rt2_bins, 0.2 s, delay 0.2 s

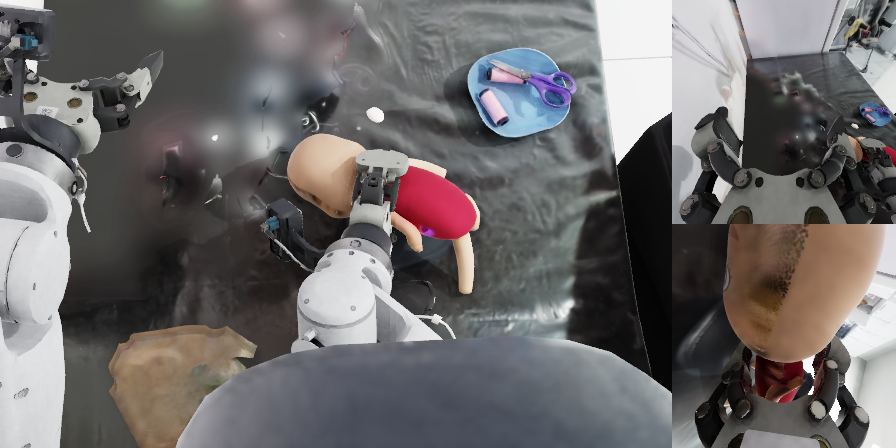R 515 -48 62, 81 -25 -53, 55 4 83, 87. L 561 238 315, 95 -16 -27, -16 -99 1, 121. Camera 150 20 986, 32 -1 -95, -2 -100 0

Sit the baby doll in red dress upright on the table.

0 128 128 128 128 128 128 156 128 128 128 128 128 128 0
